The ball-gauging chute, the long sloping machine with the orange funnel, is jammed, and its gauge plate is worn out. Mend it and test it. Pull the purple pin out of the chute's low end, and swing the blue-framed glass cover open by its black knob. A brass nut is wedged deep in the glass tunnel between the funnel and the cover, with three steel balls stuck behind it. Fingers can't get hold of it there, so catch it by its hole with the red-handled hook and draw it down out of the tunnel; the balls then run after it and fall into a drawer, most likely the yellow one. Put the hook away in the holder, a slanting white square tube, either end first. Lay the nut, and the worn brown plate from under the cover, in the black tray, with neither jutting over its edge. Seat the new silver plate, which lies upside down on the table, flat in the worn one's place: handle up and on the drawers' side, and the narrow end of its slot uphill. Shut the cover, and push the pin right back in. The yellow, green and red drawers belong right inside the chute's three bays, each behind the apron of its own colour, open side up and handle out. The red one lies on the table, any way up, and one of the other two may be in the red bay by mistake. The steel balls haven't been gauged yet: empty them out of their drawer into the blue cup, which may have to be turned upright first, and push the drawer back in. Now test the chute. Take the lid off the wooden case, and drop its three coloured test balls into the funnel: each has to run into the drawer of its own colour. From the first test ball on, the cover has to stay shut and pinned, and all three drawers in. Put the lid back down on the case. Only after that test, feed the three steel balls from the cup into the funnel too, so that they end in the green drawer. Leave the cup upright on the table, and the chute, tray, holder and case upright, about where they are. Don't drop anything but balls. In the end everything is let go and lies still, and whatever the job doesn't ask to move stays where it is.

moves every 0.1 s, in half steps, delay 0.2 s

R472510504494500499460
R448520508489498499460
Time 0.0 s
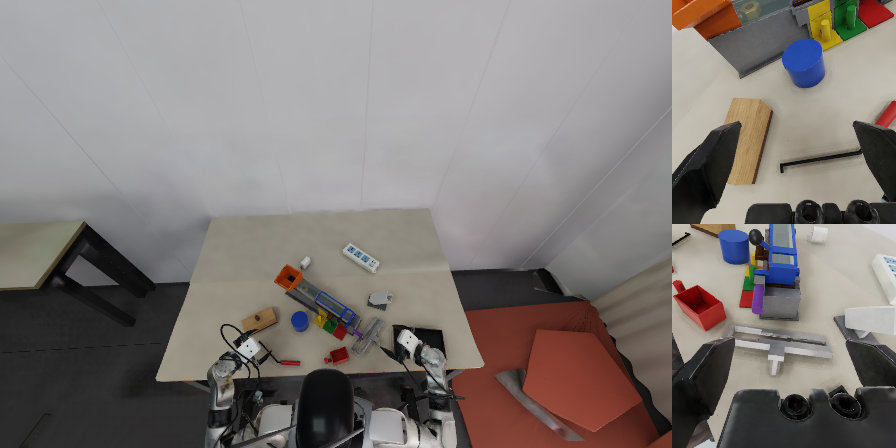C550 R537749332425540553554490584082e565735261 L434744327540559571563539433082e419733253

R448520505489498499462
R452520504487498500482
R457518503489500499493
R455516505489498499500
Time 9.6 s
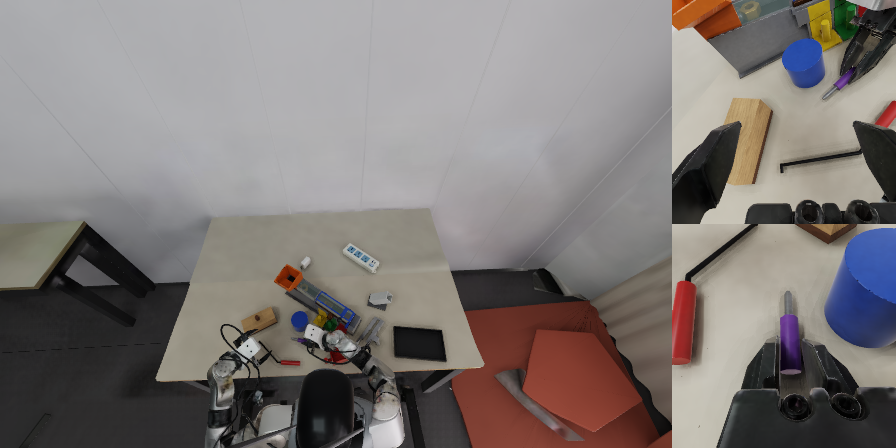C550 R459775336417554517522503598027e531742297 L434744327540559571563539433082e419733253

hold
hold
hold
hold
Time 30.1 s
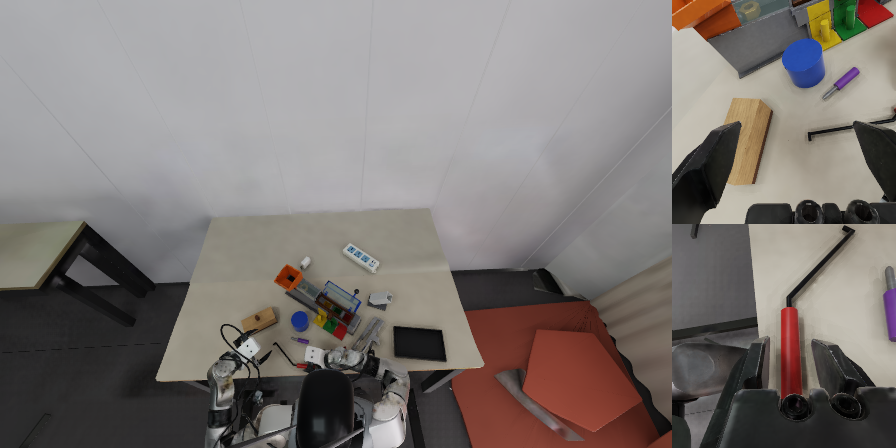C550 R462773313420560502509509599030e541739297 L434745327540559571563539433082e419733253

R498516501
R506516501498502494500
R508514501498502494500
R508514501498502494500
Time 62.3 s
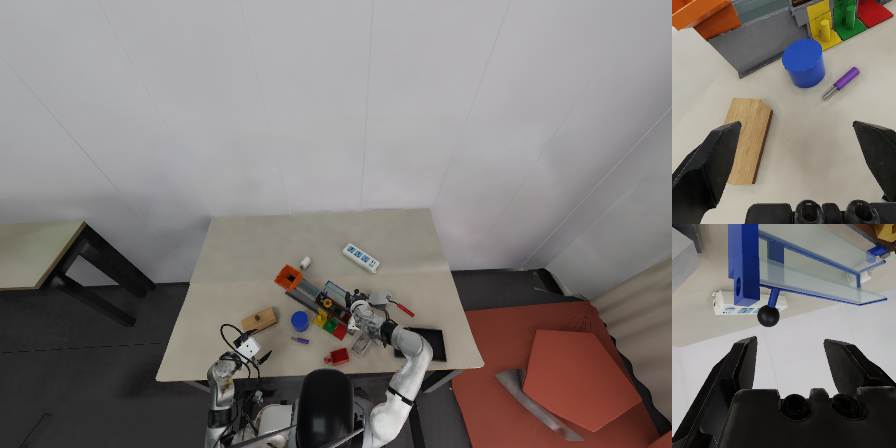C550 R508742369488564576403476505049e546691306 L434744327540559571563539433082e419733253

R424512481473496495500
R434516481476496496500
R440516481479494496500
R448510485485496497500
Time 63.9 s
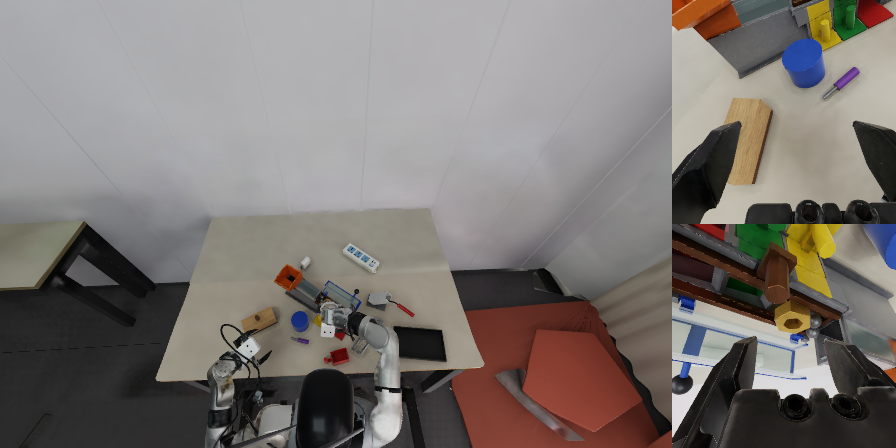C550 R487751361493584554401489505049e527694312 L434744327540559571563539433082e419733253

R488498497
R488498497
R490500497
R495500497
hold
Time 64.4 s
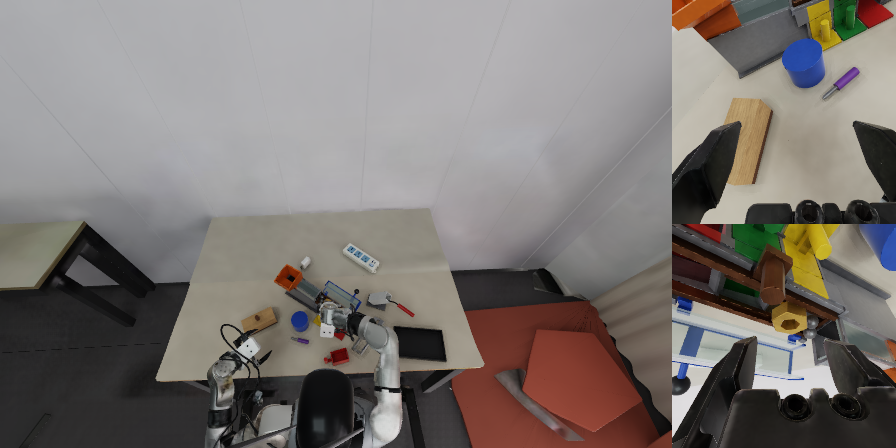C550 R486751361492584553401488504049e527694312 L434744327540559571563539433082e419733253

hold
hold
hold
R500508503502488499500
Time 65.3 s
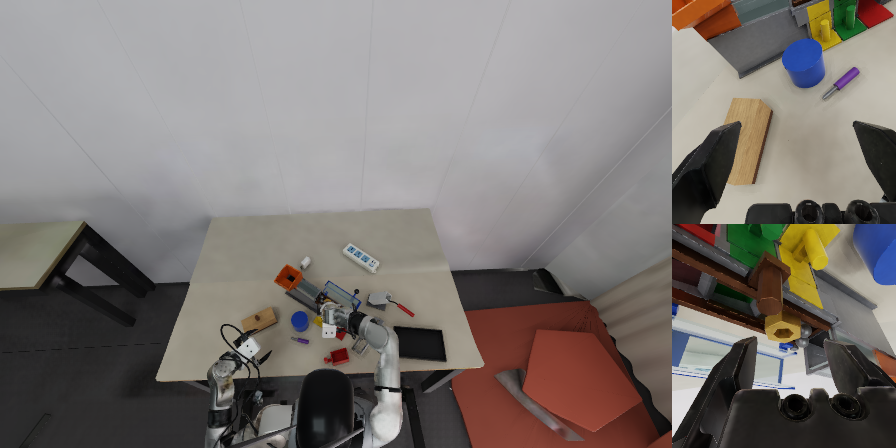C550 R484754361485584552401487493049e527695312 L434744327540559571563539433082e419733253

R503516513
R501514512
R504512512502498499500
R503510510
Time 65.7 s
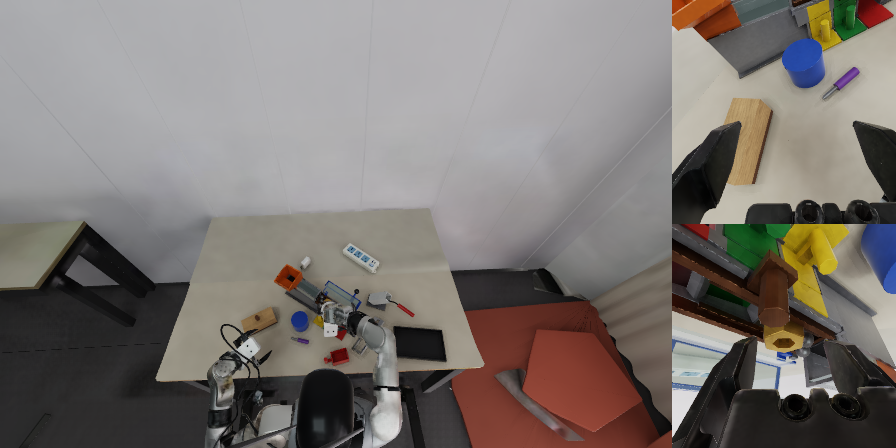C550 R484757363484584552401488489049e525698312 L434744327540559571563539433082e419733253

R503512510
R503508508
R505504506
R505502503
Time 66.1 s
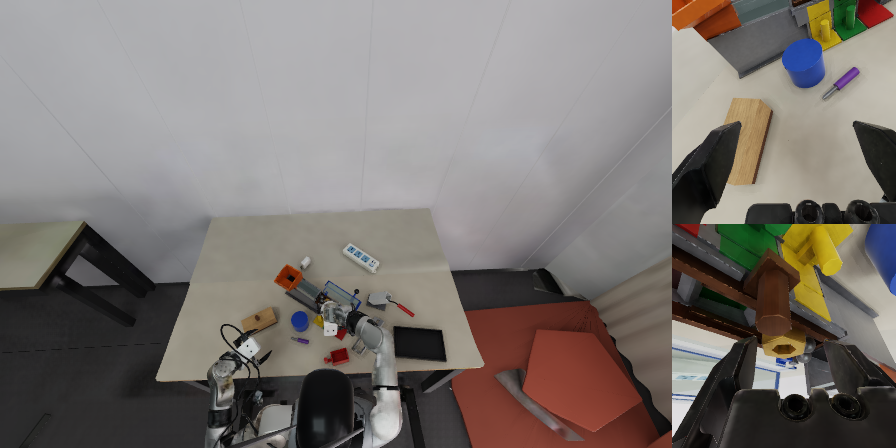C550 R483758364483584552401487489049e524699313 L434744327540559571563539433082e419733253

R505502503
R504502502
R504502502
R504502502
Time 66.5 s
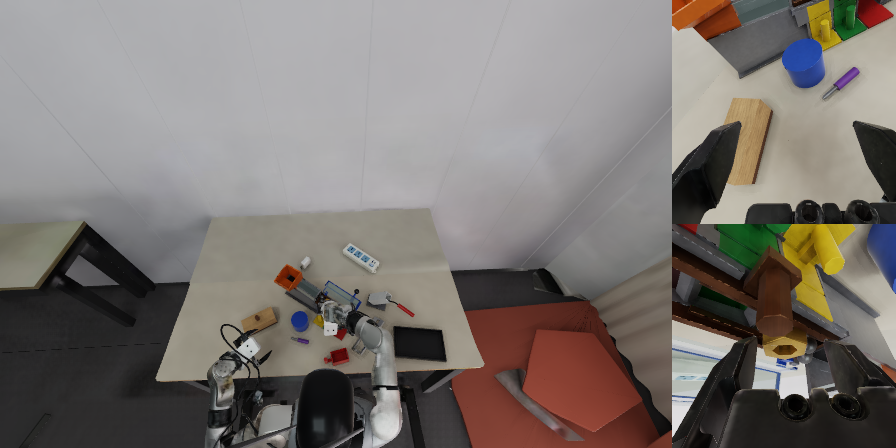C550 R484759365483584552401487489049e524699313 L434744327540559571563539433082e419733253

hold
hold
R500500500502500499460
R500500500500500500460
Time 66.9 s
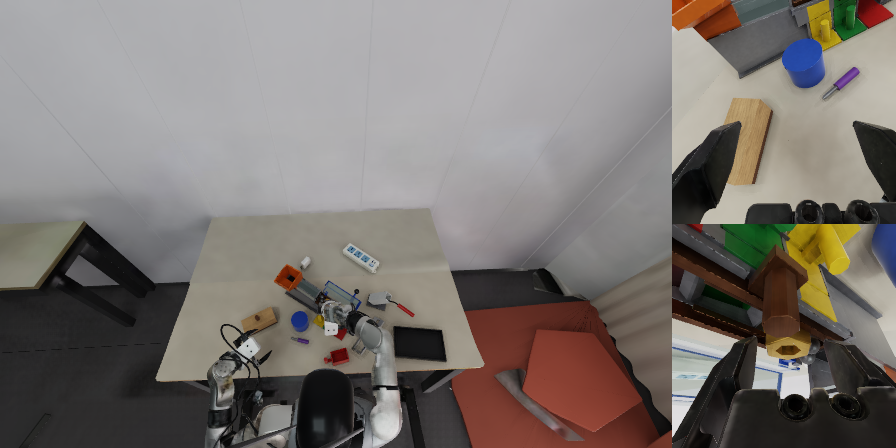C550 R484759365484584552401488489049e524699313 L434744327540559571563539433082e419733253

R500500500500500500466
R499500498500500500469
R499500498500500500469
R499500498500500500469
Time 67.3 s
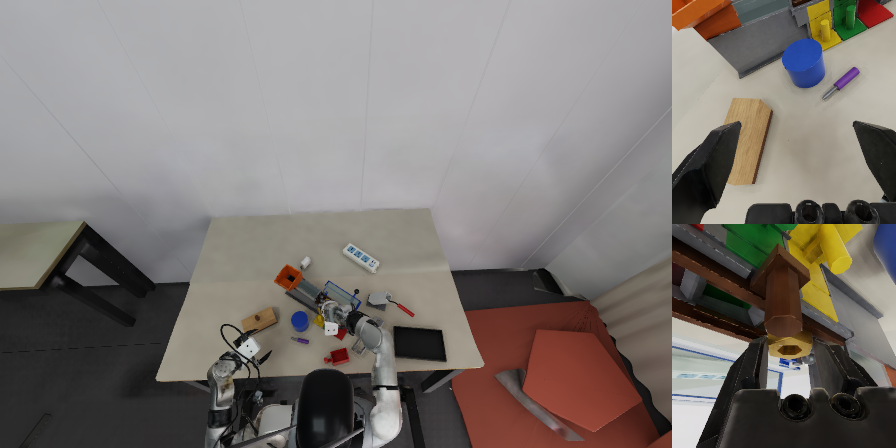C550 R484759365484584552401489489032e524699313 L434744327540559571563539433082e419733253

hold
hold
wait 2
R505478496500502500490
R511456494
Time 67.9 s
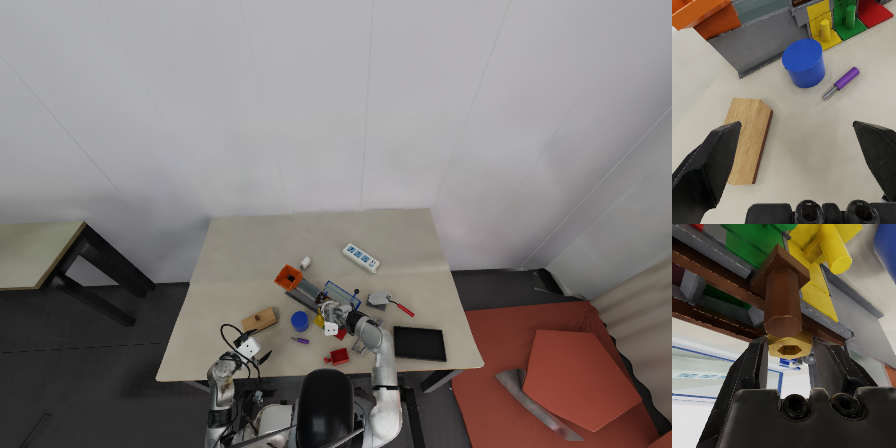C550 R484759365484584553401489489032e525698312 L434744327540559571563539433082e419733253

R535434480497514500490
R558426470497526500490
R569442458496532501490
R562462456496528501490
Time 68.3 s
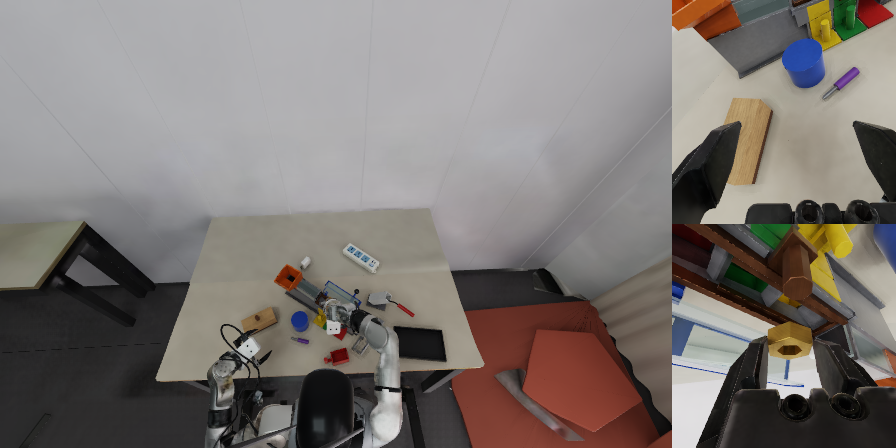C550 R491750363490584553401490496032e530693311 L434744327540559571563539433082e419733253

R561472457494528499490
R539478472497518500490
R541488471497520500490
R551496468500524500490
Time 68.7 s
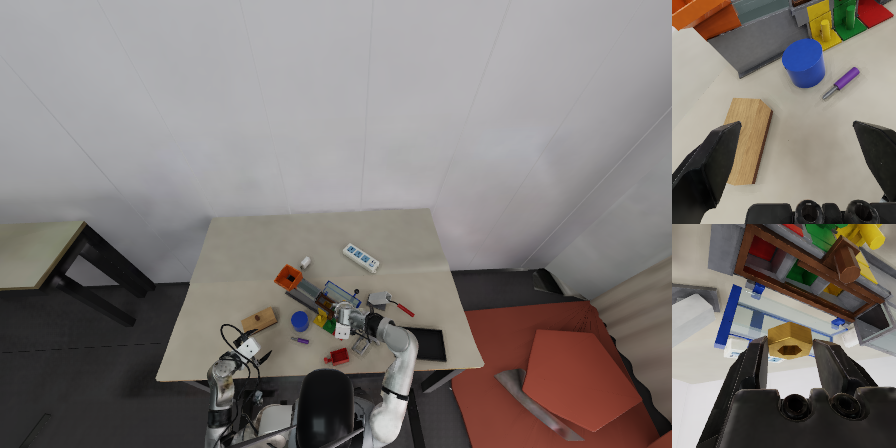C550 R503744356500586551401492513032e541687307 L434744327540559571563539433082e419733253

R570496463499530498490e554502475
R547498473499520498490e538506483
R543506474500518500490
R547512473502520499490
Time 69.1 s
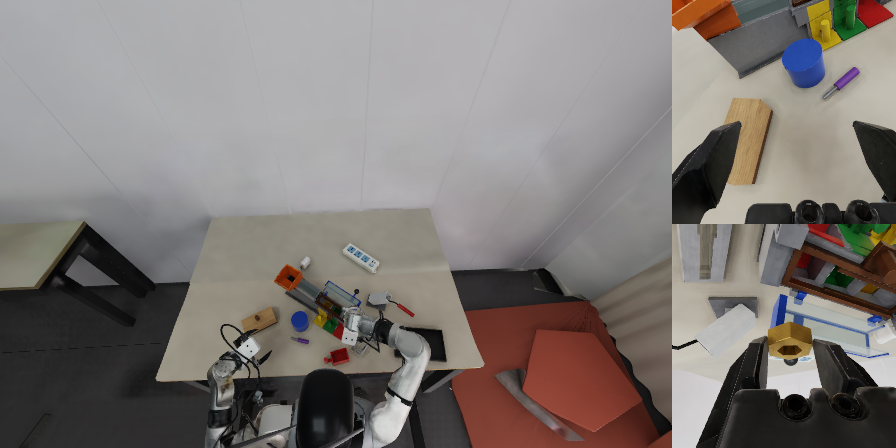C550 R514745350509587548404494528032e548687303 L434744327540559571563539433082e419733253

R568520467499528498490
R549516475499520498490
R549522475499520498490
R553530471498522497490
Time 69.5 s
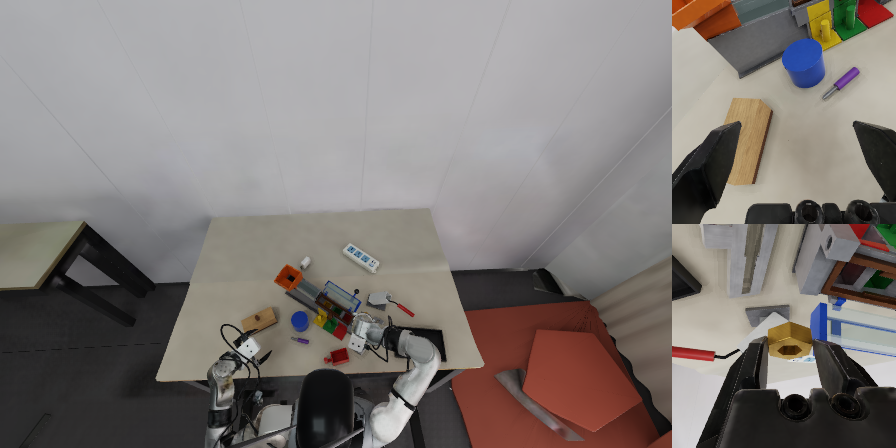C550 R523747345515588546409495540032e553688300 L434744327540559571563539433082e419733253

R565536467498526497490
R546524477499518498490
R547528476499518498490
R552534472499520498490
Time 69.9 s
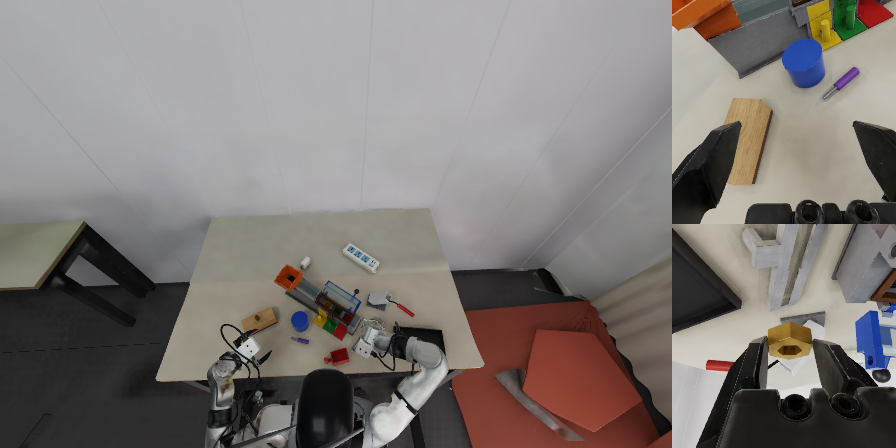C550 R532752340522588542415496552032e558690297 L434744327540559571563539433082e419733253

R562542466498526497490
R544530478500518497490
R544530478500518497490
R550534473499520498490
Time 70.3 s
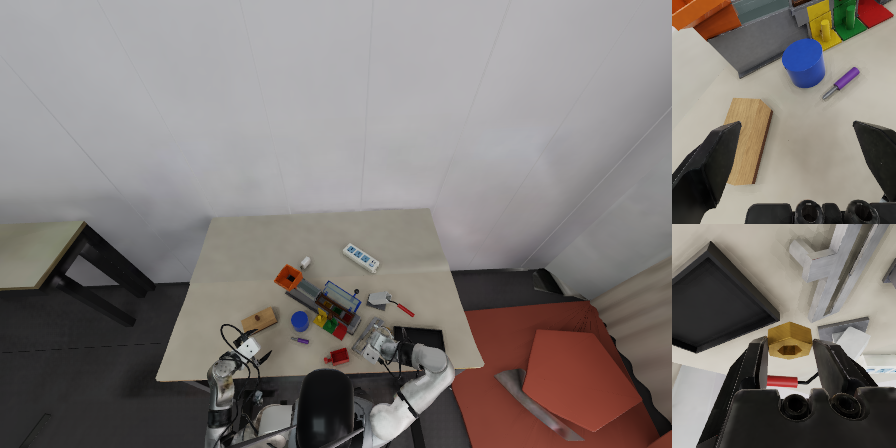C550 R542758335528589537422499563032e561693294 L434744327540559571563539433082e419733253

R561542467498524497490
R546532477499516498490e518522481
R536530482500512497490e514522486
R529524488502510499490
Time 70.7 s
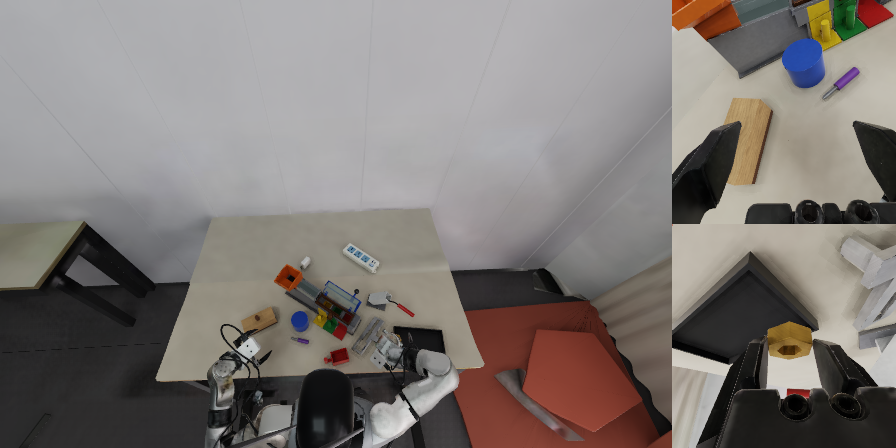C550 R551765330533589531431501572032e564696291 L434744327540559571563539433082e419733253

R527522492503510498490
R525520490502510499490
R521516491502508499490
R512516496
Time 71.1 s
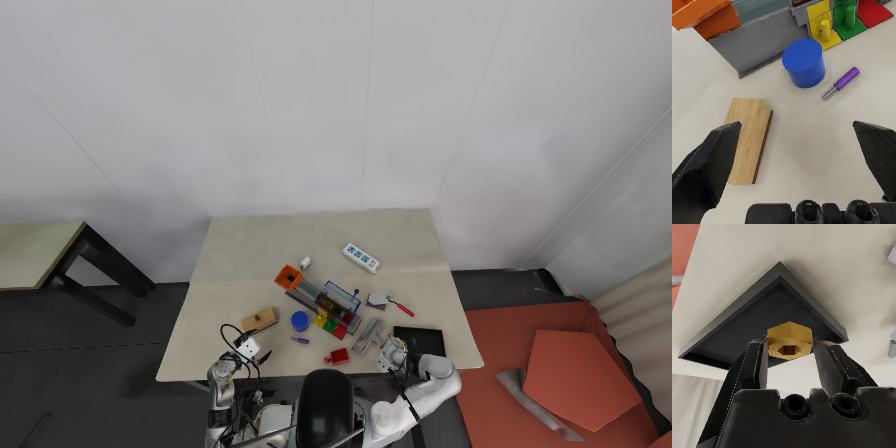C550 R555769328536589529435501576032e565698290 L434744327540559571563539433082e419733253

R506516498
R506520498
R503516498
R503516498
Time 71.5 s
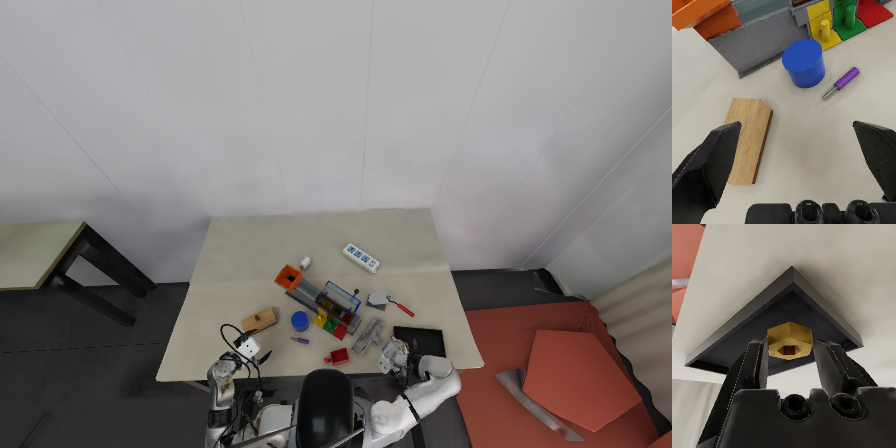C550 R556772327536589529436501577032e565700290 L434744327540559571563539433082e419733253

R502514499
R502512499
R502510499
R502508499
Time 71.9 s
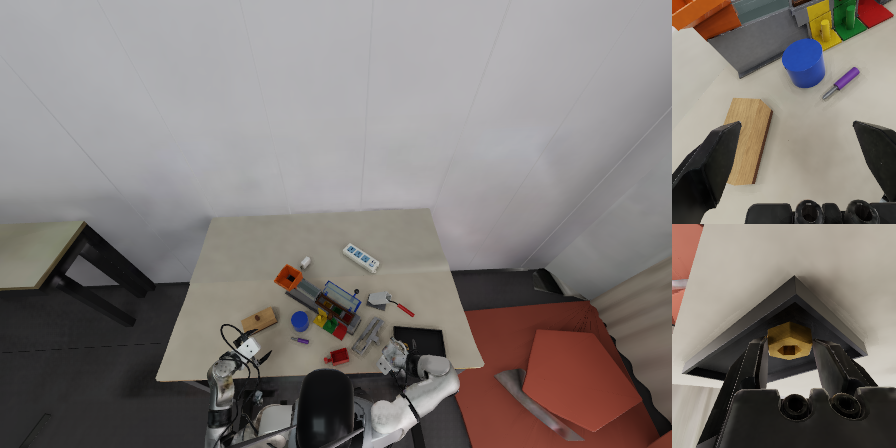C550 R556774327536589529436501577032e565701291 L434744327540559571563539433082e419733253

R503506498
R503504498
R502504496
R502504496497500500514
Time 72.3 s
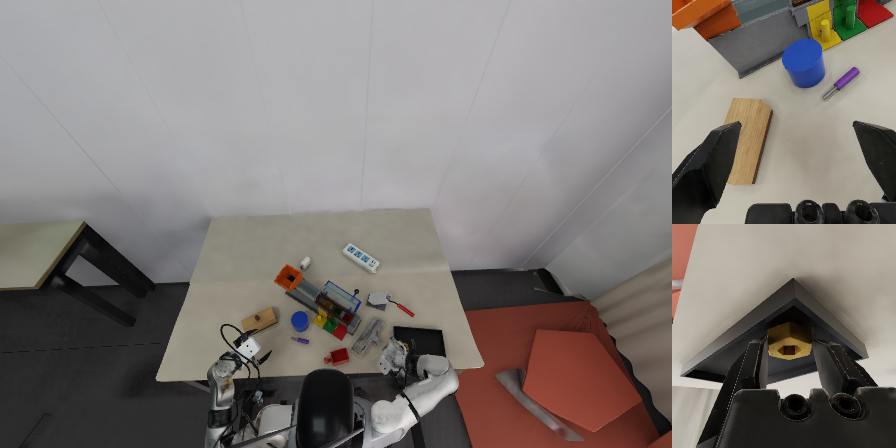C550 R557774328536589529436501577032e565702291 L434744327540559571563539433082e419733253

R502504496497500500513
R500502497499500498511
hold
hold
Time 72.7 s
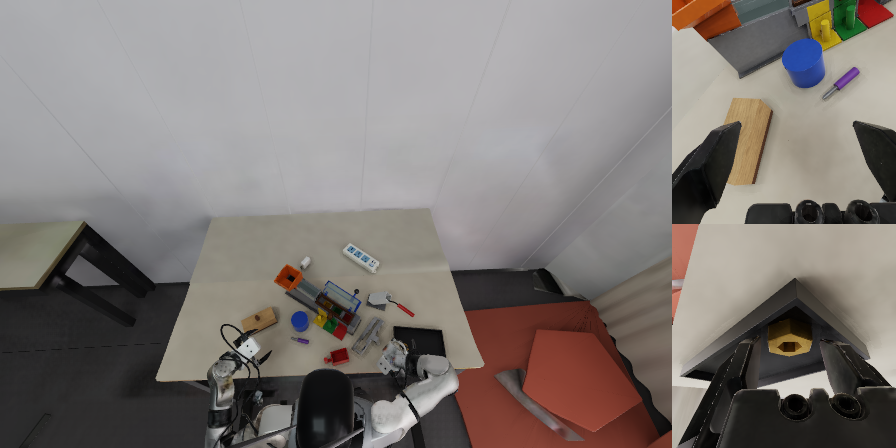C550 R557775327536589529436501577044e565702291 L434744327540559571563539433082e419733253

hold
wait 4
R493482495
R485462491
R457446503501496504500
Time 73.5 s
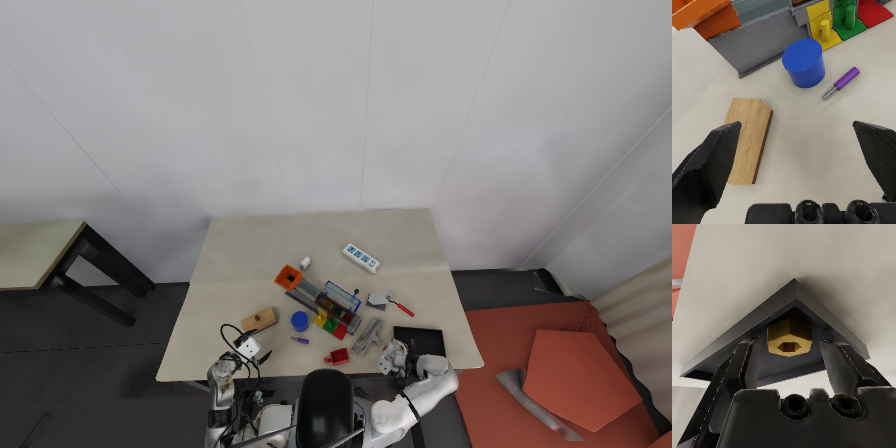C550 R557774327537588529437501577044e565701292 L434744327540559571563539433082e419733253

R434442513501492507500
R419452523497490510488
R420460525497490510488
R421466526497492510492
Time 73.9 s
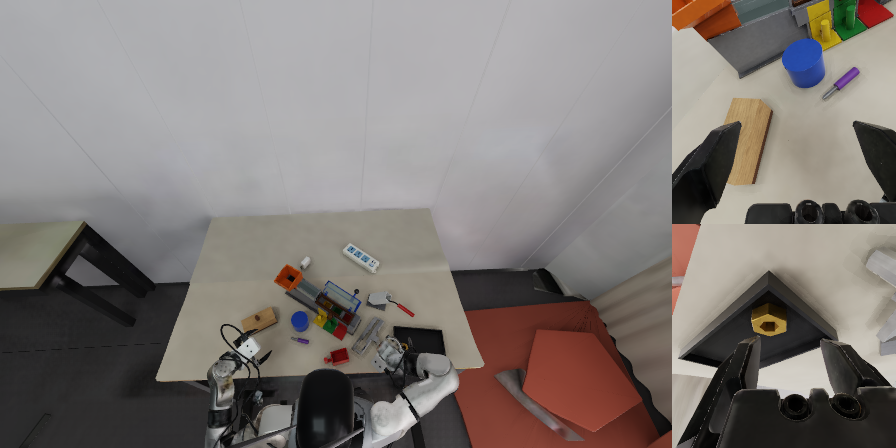C550 R547765329533589530433500574039e563698293 L434744327540559571563539433082e419733253

R448474521501496507500
R447474524501496507500
R441472529502494506500
R423468535502492509500
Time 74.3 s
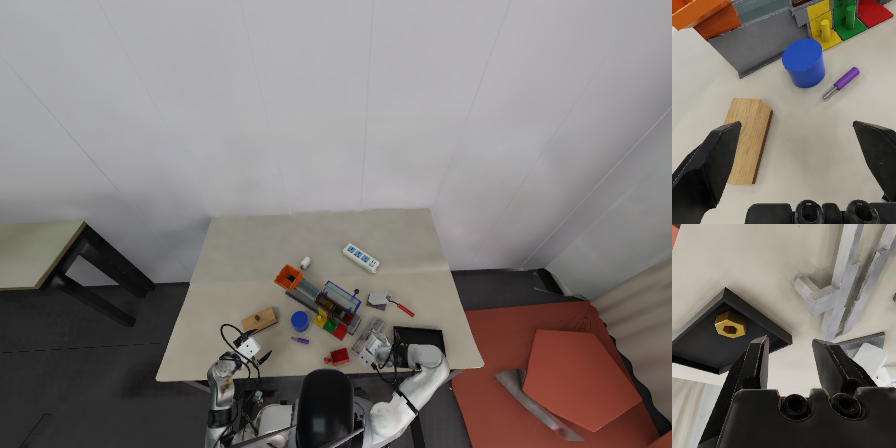C550 R536761331528591530430499571031e558697299 L434744327540559571563539433082e419733253

R446474525502496509500
R444474526502496509500
R437474529502494509500
R420470535502490509500
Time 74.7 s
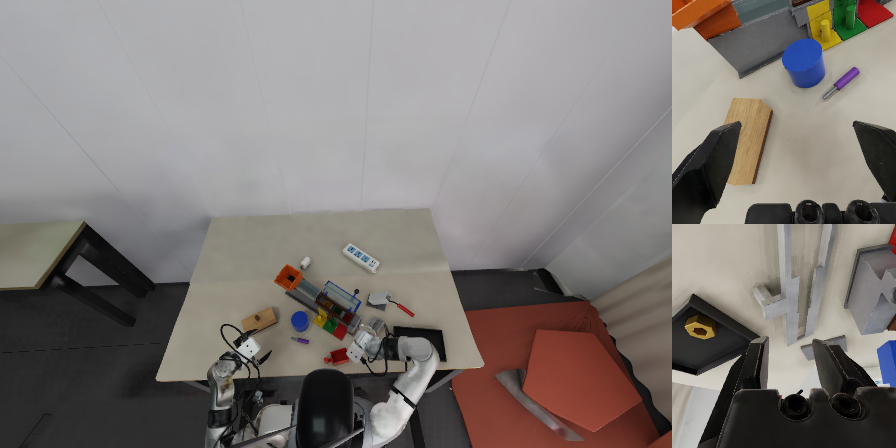C550 R526758335524592530426497567031e552696304 L434744327540559571563539433082e419733253

R445476528502496509500
R443476527502494509500
R435476531502494509500
R419472536503490510500
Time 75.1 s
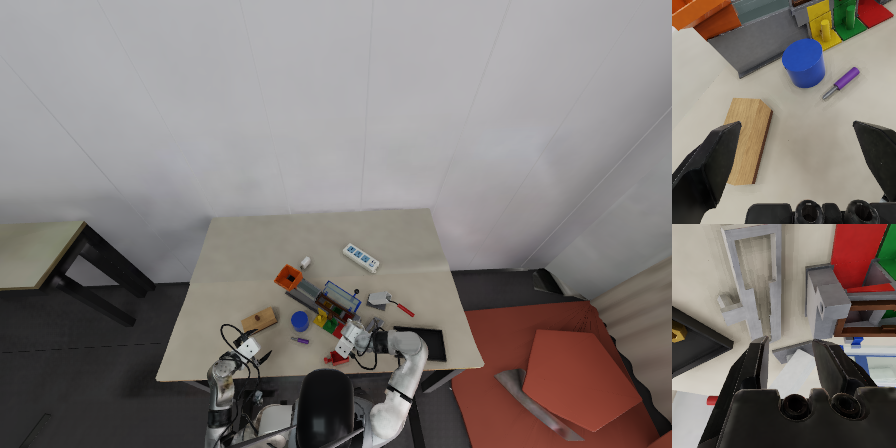C550 R515756339519593531423495563031e545696308 L434744327540559571563539433082e419733253

R442476530503496510500
R444478529503496510500
R441478529502494509500
R435478531502494509500
